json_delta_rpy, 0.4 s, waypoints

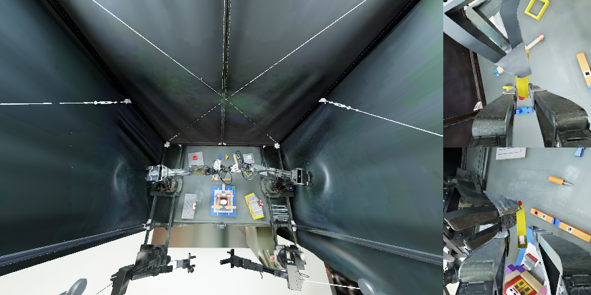R 101 -50 239, 17 74 -65, 29 -66 -69, 24. L 114 -17 225, 30 -66 -69, -82 19 -54, 12. Camera -180 15 1234, 43 -1 -90, 1 -100 1

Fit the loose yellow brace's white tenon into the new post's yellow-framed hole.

{"right": {"position": {"x": -1.2, "y": -0.1, "z": -1.8}, "rotation": {"roll": -0.5, "pitch": 0.1, "yaw": 0.1}, "grip": 0.00}, "left": {"position": {"x": -0.5, "y": 0.1, "z": -0.4}, "grip": 0.00}}
